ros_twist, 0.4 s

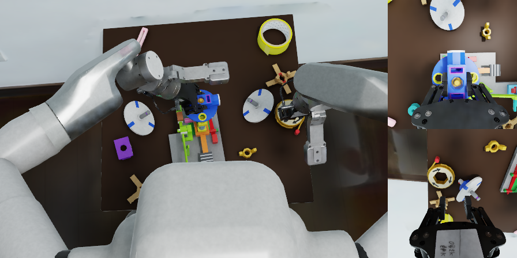R 360 -226 193, 9 -1 -100, -15 99 -2, 29. L 404 -4 196, 6 -50 -86, -99 -12 0, 26. Camera 10 23 1291, 28 -1 -96, -3 -100 0

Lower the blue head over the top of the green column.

right_twist: {linear: {x: 0.000, y: 0.000, z: 0.000}, angular: {x: 0.00, y: 0.00, z: 0.00}}
right_gripper: {position: 0.030}
left_twist: {linear: {x: 0.000, y: -0.001, z: -0.024}, angular: {x: 0.00, y: 0.00, z: 0.00}}
left_gripper: {position: 0.012}
